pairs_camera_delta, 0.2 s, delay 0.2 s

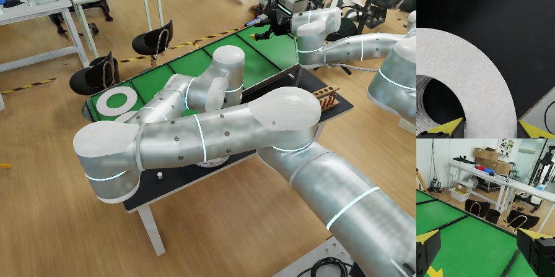R 222 -527 1368, -86 -6 51, 33 -82 47, 85. L 72 -9 1129, 3 67 74, 96 18 -19, 50. Camera 958, -1 -65 -76

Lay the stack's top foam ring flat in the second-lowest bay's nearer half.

L: position x=+0 y=-22 z=-19 rotation rx=+1.1 ry=-0.4 rz=+1.1 grip=-11
